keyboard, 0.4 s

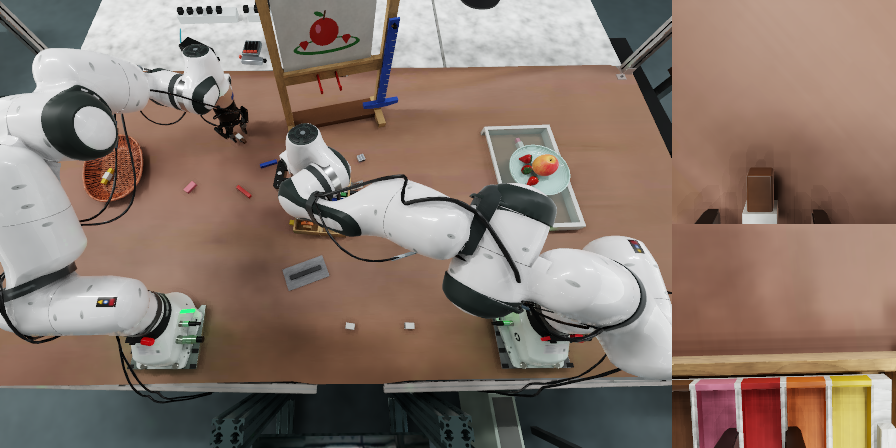R -102 884 422, -6 100 0, 9 1 100, 25. L -385 909 718, 0 100 1, 67 -1 75, 48. Camera 928, -1 93 36, 100 1 0

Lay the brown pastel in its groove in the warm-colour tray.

R> x25 L> x1
